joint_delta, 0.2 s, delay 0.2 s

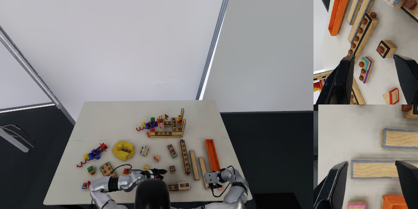R joints 55 -116 -11 27 51 -53 58, 185 -305 87, 9 45 -89, 99 4 12, 48. L joints -64 54 -60 -46 8 27 -39, 213 -58 142, 24 -78 -58, -40 46 -79, 42. Camera -64 -9 1015, 67 -3 -74, -4 -100 0

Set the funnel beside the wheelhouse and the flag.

R500500500500500500500501 L494663386543818247543499
